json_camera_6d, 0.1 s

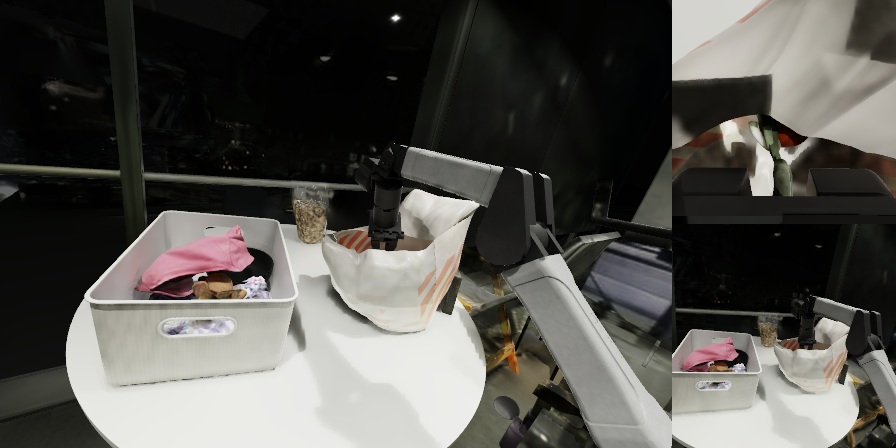R 112 88 648, 4 75 65, 99 7 -14, 9. Camera 415, 18 -94 -30
{"arm": {"position": [0.112, 0.088, 0.648], "rotation": [0.151, -0.652, 0.743, 0.988, 0.070, -0.139], "gripper": 0.009}}

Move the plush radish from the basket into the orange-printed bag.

{"arm": {"position": [0.113, 0.082, 0.645], "rotation": [0.157, -0.659, 0.735, 0.987, 0.079, -0.139], "gripper": 0.000}}
